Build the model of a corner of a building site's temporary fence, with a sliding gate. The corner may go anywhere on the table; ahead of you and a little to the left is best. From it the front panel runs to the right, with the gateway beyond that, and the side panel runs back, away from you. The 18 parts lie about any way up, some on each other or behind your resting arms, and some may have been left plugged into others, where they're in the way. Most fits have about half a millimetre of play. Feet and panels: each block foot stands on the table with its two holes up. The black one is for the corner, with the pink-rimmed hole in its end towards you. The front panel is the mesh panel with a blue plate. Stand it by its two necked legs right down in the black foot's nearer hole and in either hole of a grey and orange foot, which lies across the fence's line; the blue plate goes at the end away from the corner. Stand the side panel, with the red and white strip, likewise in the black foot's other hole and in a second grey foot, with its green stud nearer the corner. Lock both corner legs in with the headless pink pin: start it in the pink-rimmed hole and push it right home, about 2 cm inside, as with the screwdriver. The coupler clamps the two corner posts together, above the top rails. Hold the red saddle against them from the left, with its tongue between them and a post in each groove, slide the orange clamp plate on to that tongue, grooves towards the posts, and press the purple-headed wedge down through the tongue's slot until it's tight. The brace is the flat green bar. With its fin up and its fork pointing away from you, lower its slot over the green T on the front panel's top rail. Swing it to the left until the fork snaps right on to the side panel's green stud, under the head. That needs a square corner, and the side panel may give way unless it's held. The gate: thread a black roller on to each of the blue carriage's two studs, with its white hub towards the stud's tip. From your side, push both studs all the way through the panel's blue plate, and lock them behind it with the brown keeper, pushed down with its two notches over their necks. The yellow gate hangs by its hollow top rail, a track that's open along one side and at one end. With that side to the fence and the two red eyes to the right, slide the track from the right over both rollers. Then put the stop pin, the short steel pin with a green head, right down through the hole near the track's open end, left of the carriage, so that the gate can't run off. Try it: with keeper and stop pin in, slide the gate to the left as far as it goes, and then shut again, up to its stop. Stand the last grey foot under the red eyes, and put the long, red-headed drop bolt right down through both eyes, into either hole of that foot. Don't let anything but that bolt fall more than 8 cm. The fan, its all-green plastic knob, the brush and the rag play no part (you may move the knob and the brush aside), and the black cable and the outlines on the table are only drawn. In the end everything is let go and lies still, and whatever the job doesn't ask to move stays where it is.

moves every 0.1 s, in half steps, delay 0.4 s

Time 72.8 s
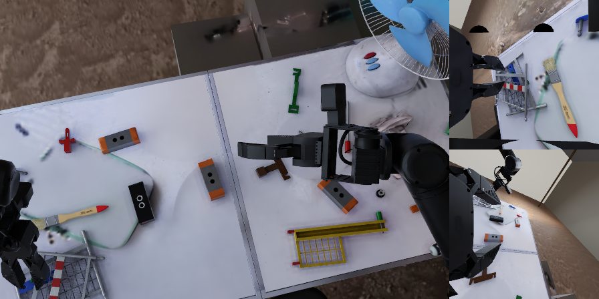C570 R505730338419553525559570540108e606708261 L392768270497587450600500494032e404659252

hold
L498514493
L497526487502502501500
L498530483
L504520486
L504516493e504492507
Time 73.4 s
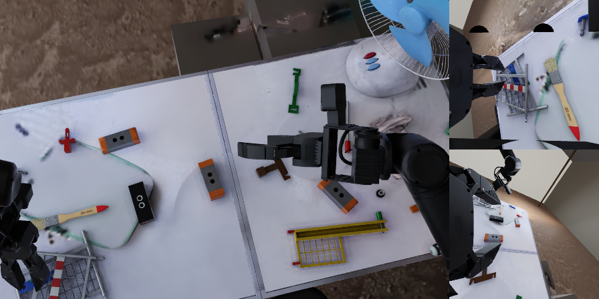C570 R505730338419553525559570540108e606708261 L392768269496586450600501494032e405657253

L500514492e506488508
L490510489499502504500
L496510491
L502510494
